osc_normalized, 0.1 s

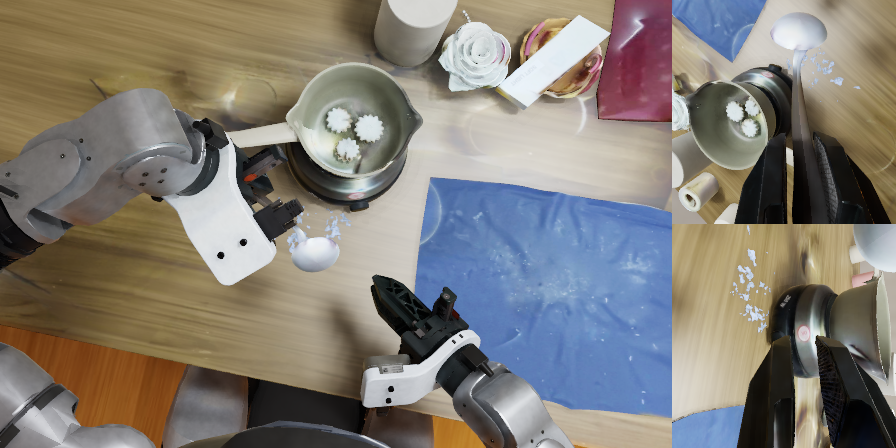R 196 -41 104, 53 72 -46, 57 10 82, 12. L 243 89 217, 5 -40 -91, -62 71 -35, 13. Camera 141 33 870, 14 -2 -99, 21 -98 5

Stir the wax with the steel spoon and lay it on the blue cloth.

[0.005, 0.005, 0.001, 0.007, -0.023, -0.003, 0.68, 0.019, -0.002, 0.028, 0.023, -0.022, -0.026, 1.00]
